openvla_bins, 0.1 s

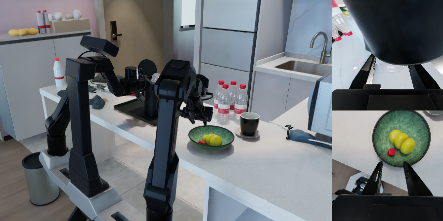R 136 51 1178, 23 51 83, 93 14 -34, 43. L -47 -162 1527, 73 -26 63, -65 -54 53, 62. Camera 644, 0 -92 -38

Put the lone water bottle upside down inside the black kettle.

128 128 128 128 128 128 111 128 128 128 128 128 128 56
